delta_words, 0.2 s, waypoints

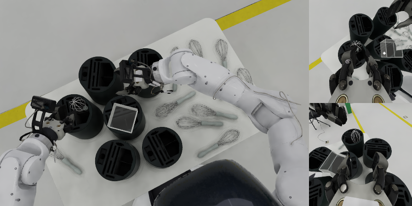R -130 924 268, -91 39 -12, -10 7 99, 68. L -288 914 165, 30 62 73, 95 -16 -25, 21. Camera 1227, 0 98 21, 100 0 0

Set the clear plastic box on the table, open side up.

R right 24 up 1 away 10 tipaway 1 cw 1 open 1 L right 18 up 9 near 8 tipnear 2 tipleft 2 open 1
